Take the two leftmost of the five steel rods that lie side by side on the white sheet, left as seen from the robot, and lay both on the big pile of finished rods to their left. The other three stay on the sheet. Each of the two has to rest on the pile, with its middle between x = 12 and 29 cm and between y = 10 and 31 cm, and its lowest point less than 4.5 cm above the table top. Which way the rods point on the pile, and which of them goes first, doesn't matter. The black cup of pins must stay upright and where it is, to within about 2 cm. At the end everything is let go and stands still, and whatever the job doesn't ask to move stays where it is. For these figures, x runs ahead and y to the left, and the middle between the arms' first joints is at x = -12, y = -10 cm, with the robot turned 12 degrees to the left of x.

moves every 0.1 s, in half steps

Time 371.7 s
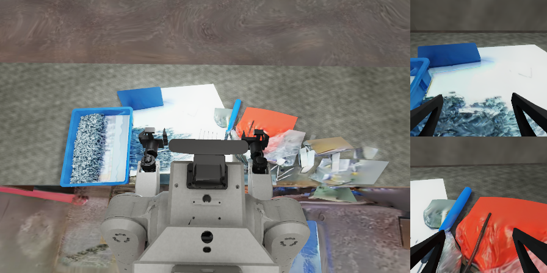C568 R568790371501538592600501499089e560778213 L444789373501537593600500499089e451778214

L504498499504506499500
R502504499 L508498502507512500500
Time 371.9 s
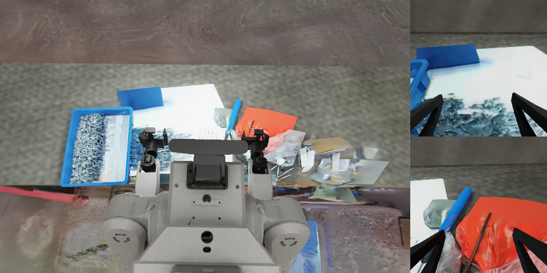C568 R568790371501538592600501499089e560778213 L445788374503535594600499497089e450778214

R502504499 L516498502516522502500
L519500499520530501500
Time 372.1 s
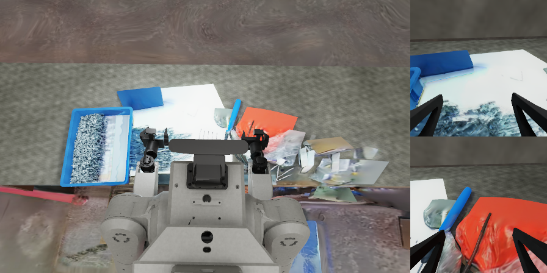C568 R568790371501538592600501499089e560778213 L448787374512528595599499488089e445777214

L525498498527544504491
L529496500532552508491
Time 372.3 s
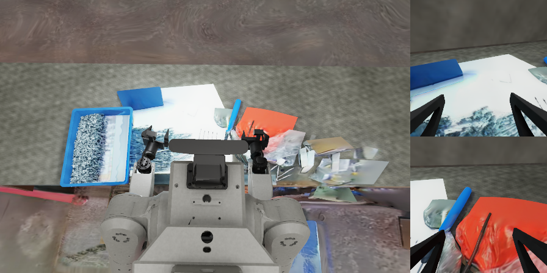C568 R568790371501538592600501499089e560778213 L452786374528518594596502471082e437776214

L533496502537558512489
L518500502524538511494
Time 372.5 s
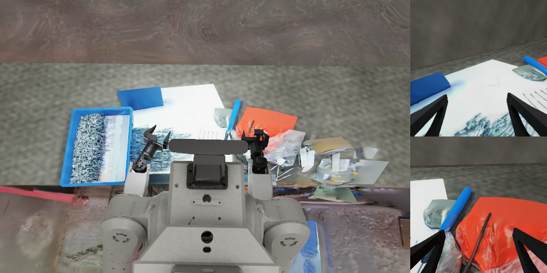C568 R568790371501538592600501499089e560778213 L454787373544509589589510455075e428775216

L524492508529544514500
L545486506538560518493
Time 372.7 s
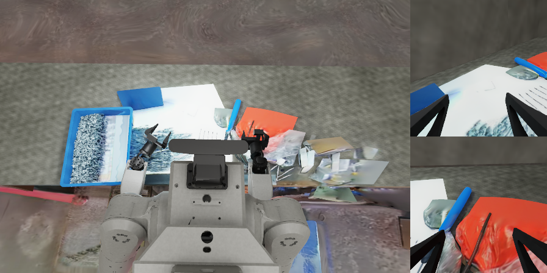C568 R568790371501538592600501499089e560778213 L459785373559501581580518442072e421775220

L532494508528546517493
L522494514531544520500
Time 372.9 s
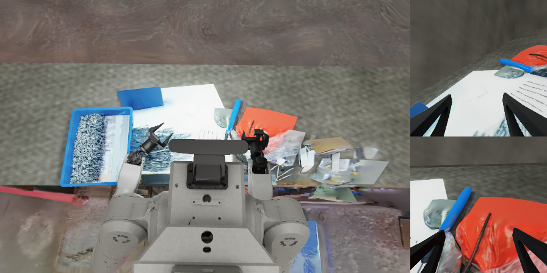C568 R568790371501538592600501499089e560778213 L462785373571497570568530433067e413775228

L542490508536556524494
L536500507524544522494
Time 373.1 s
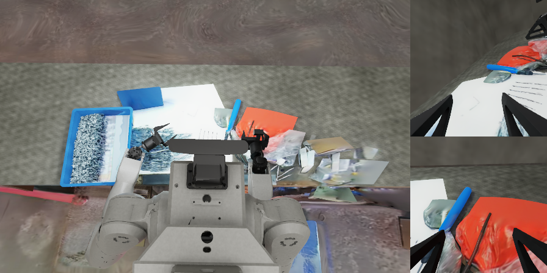C568 R568790371501538592600501499089e560778213 L468785372584496554551541425062e408775235

L522492519533544528500
L540498509543560539493
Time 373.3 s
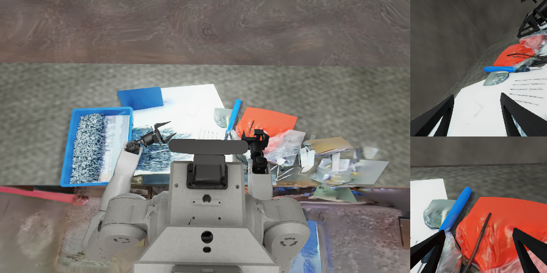C568 R568790371501538592600501499089e560778213 L470784373591498542537553424059e404775243

L559510506547574553493e443484649
L554504517553576561490e449478661
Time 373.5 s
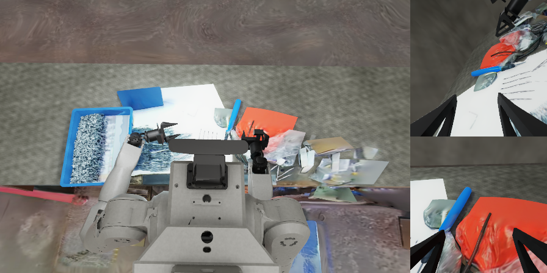C568 R568790371501538592600501499089e560778213 L476786372597505525516564425052e400774253

L555510518557580570494e459472672
L557520517560584583490e469468680
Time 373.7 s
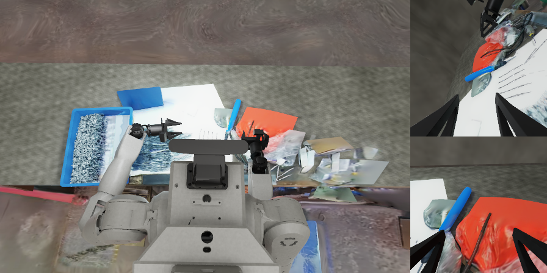C568 R568790371501538592600501499089e560778213 L480786373598517510495573432045e398773262

L563530515563588595494e482464685
L563536518568590609490e493458692
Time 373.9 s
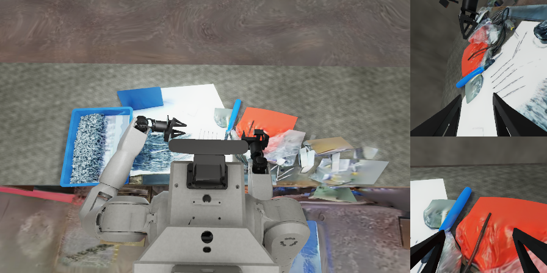C568 R568790371501538592600501499089e560778213 L484788372595532497473577442039e397772271

L562540524572590618494e505454699
L559546528573590631490e516446704
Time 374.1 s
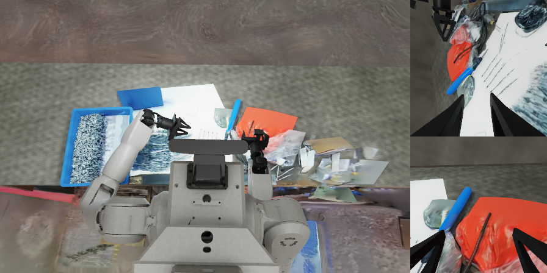C568 R568790371501538592600501499089e560778213 L488792372586549487451575455032e397771280

L560546532577590641494e530442711
L555552535577584644494e544440706
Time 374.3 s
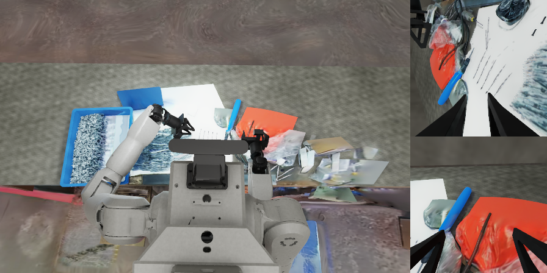C568 R568790371501538592600501499089e560778213 L492795371573566481432567470027e398769288

L551556540575578645500e561442702
L542560544572568637500e565442687
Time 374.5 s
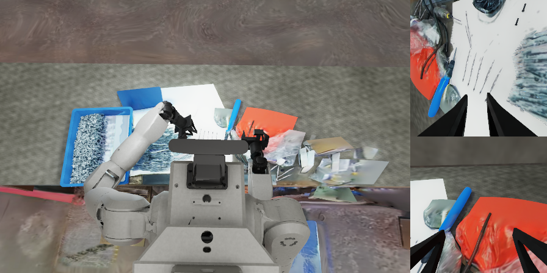C568 R568790371501538592600501499089e560778213 L495799371555581480417554486025e400767296

L539562544568560628500e569446672
L527558544561550609500e559446650
